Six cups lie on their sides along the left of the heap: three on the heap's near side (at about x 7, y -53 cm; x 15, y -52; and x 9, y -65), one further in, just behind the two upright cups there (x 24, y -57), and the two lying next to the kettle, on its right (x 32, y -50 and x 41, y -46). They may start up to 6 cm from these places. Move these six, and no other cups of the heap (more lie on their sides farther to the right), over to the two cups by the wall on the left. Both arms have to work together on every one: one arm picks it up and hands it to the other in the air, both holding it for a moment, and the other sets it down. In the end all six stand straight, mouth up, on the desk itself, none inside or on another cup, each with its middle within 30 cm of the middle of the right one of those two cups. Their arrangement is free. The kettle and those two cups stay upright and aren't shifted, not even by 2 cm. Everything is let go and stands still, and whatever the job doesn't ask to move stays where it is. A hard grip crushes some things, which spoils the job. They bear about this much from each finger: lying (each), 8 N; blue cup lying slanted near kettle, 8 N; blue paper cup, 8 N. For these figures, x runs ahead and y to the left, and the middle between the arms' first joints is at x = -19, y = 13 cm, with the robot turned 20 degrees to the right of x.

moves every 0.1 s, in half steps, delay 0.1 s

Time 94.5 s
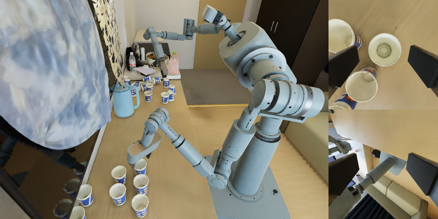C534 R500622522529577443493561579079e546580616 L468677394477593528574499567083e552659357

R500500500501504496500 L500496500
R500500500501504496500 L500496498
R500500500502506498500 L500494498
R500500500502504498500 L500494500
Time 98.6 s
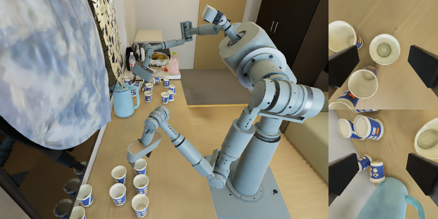C534 R444669579462591517583541463079e545583614 L468676394477593528574499567083e551659357

hold
R493504495500500500485
R484510488500500500485
R480512485500500500494
R480512485
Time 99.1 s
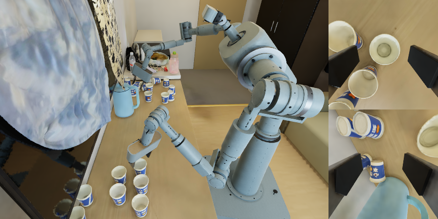C534 R442670578462591517583541463066e543584613 L468676394477593528574499567083e551659357

R482510484
R482510484
R480512485
R480512485
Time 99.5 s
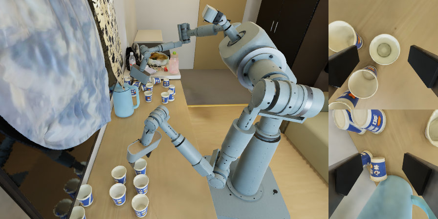C534 R438673575462591517583541463065e539586609 L468676394477593528574499567083e551659357

R480510485
R480510485
R480512485
R482512484
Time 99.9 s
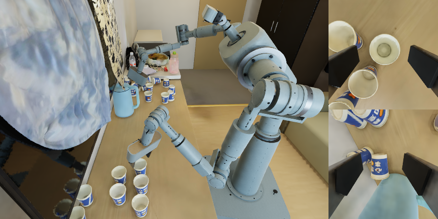C534 R433675572462591517583542463065e536587604 L468676394477593528574499567083e551659357

R482510484
R481512482
R479512483
R480512485
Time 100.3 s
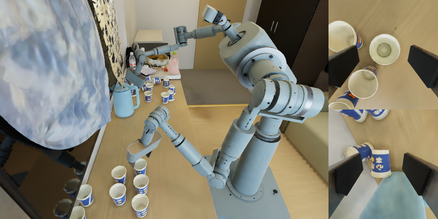C534 R429678568462591517583542463065e532589599 L468676394477593528574499567083e551659357

R480510485
R480510485
R485516492
R490522499
